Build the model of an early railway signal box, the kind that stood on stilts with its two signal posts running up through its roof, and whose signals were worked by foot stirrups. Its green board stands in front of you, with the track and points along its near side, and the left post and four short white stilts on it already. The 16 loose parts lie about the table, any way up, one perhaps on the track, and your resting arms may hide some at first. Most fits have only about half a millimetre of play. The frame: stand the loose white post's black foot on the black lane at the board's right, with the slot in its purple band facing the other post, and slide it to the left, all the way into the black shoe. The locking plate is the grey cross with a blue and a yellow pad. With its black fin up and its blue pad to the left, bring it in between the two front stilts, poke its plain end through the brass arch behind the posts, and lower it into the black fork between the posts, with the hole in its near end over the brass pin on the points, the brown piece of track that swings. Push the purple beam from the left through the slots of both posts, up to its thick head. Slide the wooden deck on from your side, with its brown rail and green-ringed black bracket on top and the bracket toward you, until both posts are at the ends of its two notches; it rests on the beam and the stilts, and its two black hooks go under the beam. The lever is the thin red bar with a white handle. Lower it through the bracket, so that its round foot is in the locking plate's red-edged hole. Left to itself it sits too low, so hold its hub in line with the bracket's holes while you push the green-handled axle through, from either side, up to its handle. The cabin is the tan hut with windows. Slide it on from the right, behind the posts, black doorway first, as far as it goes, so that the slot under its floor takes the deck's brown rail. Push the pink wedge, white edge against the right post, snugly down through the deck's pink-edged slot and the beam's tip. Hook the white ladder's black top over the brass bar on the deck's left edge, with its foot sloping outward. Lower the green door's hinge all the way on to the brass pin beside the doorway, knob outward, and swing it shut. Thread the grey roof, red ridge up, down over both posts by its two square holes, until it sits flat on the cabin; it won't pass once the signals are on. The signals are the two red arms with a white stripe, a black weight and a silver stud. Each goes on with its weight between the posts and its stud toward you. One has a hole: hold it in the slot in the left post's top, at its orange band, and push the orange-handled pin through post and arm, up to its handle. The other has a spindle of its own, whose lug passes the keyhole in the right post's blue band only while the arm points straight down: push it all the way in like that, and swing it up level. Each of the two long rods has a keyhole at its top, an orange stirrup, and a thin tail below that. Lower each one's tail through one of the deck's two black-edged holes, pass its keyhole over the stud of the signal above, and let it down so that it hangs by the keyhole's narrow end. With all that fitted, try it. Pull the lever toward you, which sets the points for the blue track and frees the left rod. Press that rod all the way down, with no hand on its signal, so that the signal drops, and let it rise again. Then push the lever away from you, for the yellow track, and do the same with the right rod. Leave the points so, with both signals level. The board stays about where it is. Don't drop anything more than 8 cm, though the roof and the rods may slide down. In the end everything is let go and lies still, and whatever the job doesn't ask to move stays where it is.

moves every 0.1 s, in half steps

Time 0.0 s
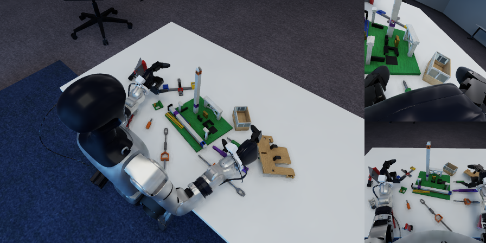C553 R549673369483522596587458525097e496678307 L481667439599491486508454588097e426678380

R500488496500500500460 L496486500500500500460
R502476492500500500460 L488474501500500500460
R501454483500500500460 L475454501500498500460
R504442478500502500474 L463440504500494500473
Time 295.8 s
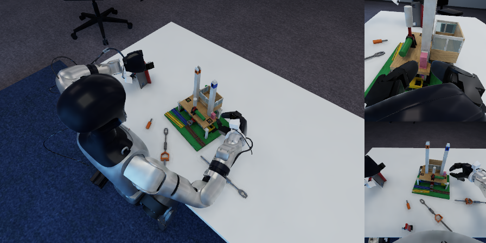C553 R533672384433527569571494570019e513664310 L455665456505558582600503492054e400634399

L501500498500500500460
L501500498500500500460
L501500498500500500460
L500500500500500500467
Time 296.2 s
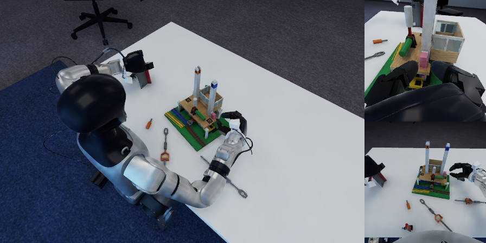C553 R533672384433527569571494570019e513664310 L455665456505558582600502492037e400634399

L500500500500500500467
L500500500500500500467
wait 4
L500480500
L500460500
L501446498
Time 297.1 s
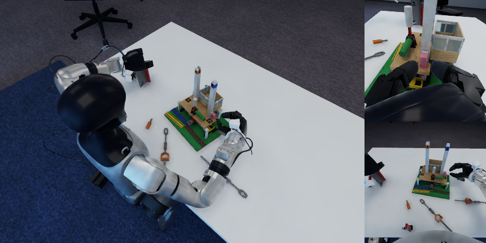C553 R533672384433527569571494570019e513664310 L455661456504557582600504492037e400633399

L501442498
L501462498
L500482500
L500492500
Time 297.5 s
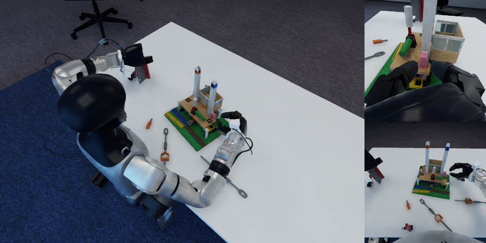C553 R533672384433527569571494570019e513664310 L455656456505558582600504491037e399630398

L499492502
L499492502
L499492502
L499494502
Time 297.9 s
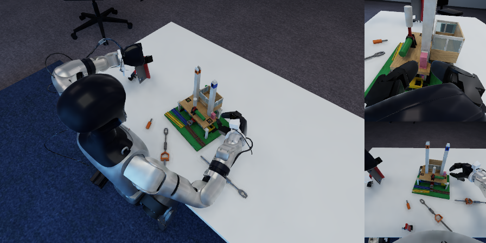C553 R533672384433527569571494570019e513664310 L455655456505558581600503492037e399630398

L499494502
hold
hold
hold
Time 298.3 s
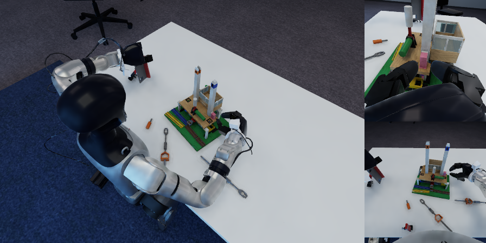C553 R533672384433527569571494570019e513664310 L455655456505558582600503492037e399629398

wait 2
L522462486493506488490
L542426473483512474490
L555404464478516467490
L556404460474518466490
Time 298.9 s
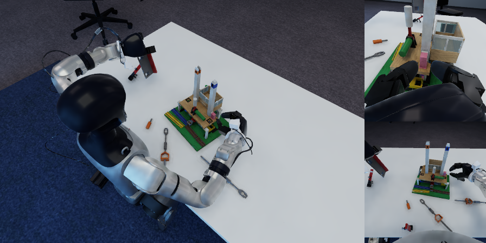C553 R533672384433527569571494570019e513664310 L462641452519562576598487486037e400627398

L556406462473518467490
L559410460473518467490
L559416460473518467490
L556418460474518466490
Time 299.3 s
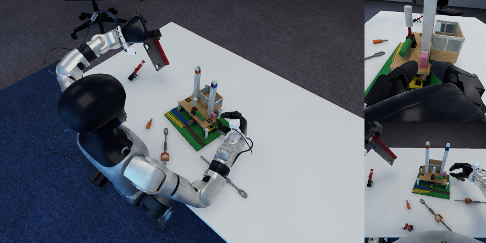C553 R533672384433527569571494570019e513664310 L471623446540566564591464480037e404625400

L557424463474518466490
L557430463474518466490
L557440463476518466490
L557446465476518466490
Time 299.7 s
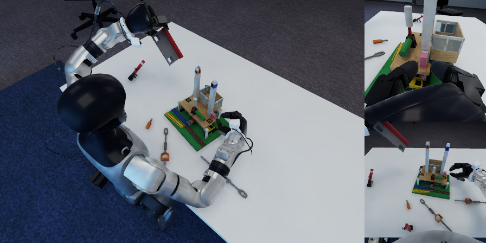C553 R533672384433527569571494570019e513664310 L481610440560563550579443477037e411625403

L558456466476516466490
L559462464476516466490
L559474464477516465490
L561480460478518463490
